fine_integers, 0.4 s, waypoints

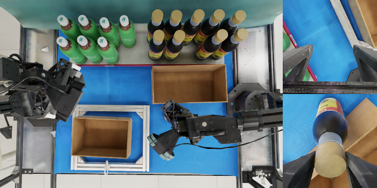R -47 -114 220, 0 1 -100, 72 70 1, 35. L 32 204 336, -15 -31 -94, -90 45 0, 53. Camera 3 2 870, 6 2 -100, 0 -100 -2
-4683,-11440,21962,-12194,-28936,-133,3474,3199,20379,33574,14912,-24085,2701,5320

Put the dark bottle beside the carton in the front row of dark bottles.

-4682,-11435,23036,-12194,-28938,-120,0,3200,20379,33575,14905,-24083,2717,5394
